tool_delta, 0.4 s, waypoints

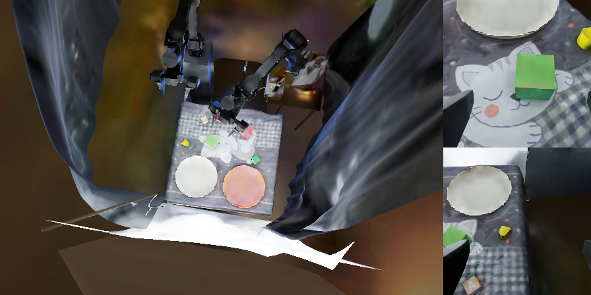R -188 1158 431, -13 66 -74, -98 1 19, 85. L 3 1320 337, -43 69 -58, -79 1 61, 85. Camera 1439, 0 98 19, 100 0 0

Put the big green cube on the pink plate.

L494513545498501501501
